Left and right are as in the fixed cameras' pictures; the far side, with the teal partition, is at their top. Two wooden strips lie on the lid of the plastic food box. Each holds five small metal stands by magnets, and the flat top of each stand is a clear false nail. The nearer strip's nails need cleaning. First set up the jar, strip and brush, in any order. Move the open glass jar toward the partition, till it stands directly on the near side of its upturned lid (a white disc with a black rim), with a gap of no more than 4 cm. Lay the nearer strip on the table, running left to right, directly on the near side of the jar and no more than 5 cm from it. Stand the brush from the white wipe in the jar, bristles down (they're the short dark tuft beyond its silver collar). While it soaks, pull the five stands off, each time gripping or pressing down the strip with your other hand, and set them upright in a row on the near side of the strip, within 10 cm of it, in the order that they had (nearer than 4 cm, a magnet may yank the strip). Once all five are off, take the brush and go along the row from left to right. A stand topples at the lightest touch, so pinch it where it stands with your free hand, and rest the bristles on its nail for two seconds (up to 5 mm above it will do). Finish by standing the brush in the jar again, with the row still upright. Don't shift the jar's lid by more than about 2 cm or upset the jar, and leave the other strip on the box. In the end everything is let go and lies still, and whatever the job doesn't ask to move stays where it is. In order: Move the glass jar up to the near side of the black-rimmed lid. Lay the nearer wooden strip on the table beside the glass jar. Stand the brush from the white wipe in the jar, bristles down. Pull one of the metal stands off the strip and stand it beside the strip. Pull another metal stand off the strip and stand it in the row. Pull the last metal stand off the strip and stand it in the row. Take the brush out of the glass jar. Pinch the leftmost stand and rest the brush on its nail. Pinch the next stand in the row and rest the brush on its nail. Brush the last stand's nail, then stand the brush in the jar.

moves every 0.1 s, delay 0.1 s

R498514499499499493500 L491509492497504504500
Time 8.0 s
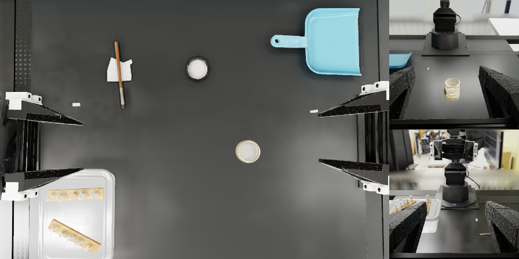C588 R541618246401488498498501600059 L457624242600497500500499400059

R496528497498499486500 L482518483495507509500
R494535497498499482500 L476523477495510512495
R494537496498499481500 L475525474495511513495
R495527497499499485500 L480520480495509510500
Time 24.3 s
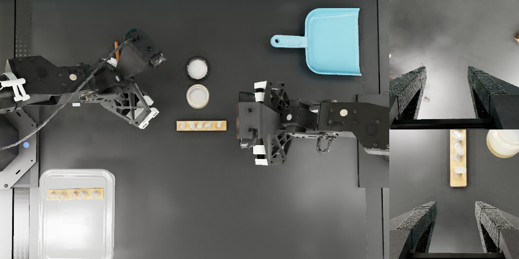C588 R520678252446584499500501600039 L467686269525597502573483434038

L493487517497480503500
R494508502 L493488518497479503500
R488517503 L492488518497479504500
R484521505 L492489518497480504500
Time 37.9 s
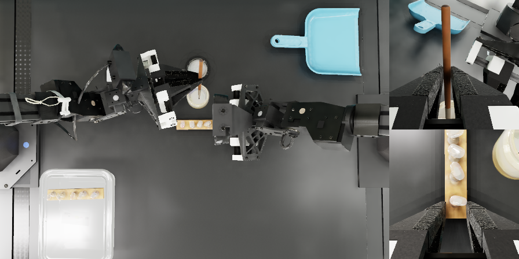C588 R511693254447585499500501600020 L500670276595508529530469410005

L497512495
L497512495
L497512495
L497512495
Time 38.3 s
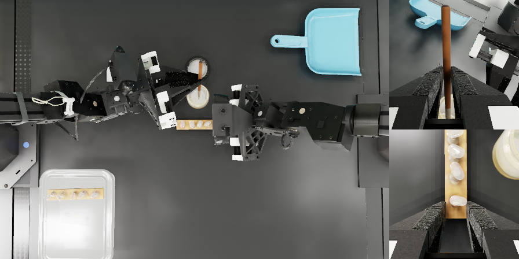C588 R511693254447585499500501600020 L500672276595507529530469410005

L500500500500500500496
L500500500
hold
L499501498
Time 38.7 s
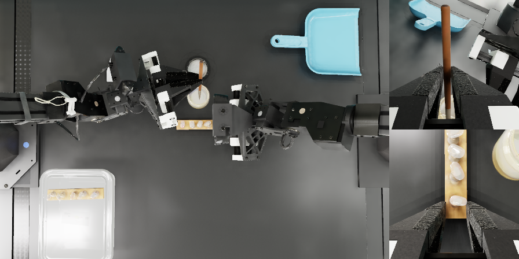C588 R511693254447585499500501600020 L501672276595507529530469410005

L499501498
L499501498500500500540
L499500498500501500540
L499500498500501500529
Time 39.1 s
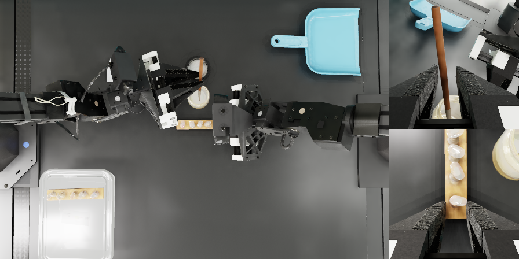C588 R511693254447585499500501600020 L501672276595507529530469410035

L498501499500500500509
L498501499
hold
hold
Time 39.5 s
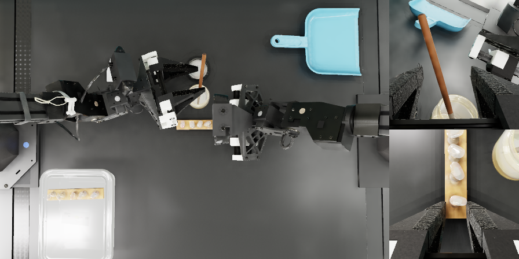C588 R511693254447585499500501600020 L500672276595507529530469410044

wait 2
L488499496
L476499493
L476498492504498503500
L482497491508497505500
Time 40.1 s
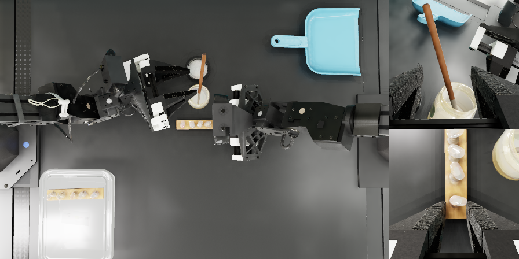C588 R511693254447585499500501600020 L494673274595508531532470410044

L489501489512495510500
L493503490514494513500
L496504489513493515496
L496506490512493517500
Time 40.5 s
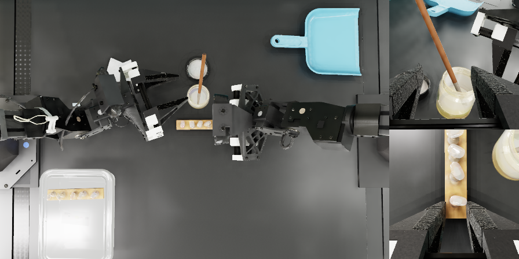C588 R511693254447585499500501600020 L491673271591516539541491409043

L496507489510494518495
L497505490508494518500
L498504488505495519500
L499504487503496520500
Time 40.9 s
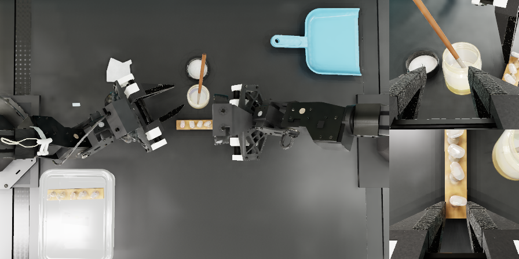C588 R511693254447585499500501600020 L488677267581533548546514412038

L499505484498499520495
L498505483494500520495
L499505483490503519494
L500505481487505517500
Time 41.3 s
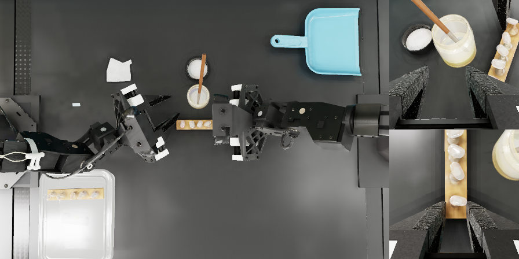C588 R511693254447585499500501600020 L486680262569556546539525411032

L500504482484506512495
L501502484484506508500
L502500489486505505500
L504499491489504502500
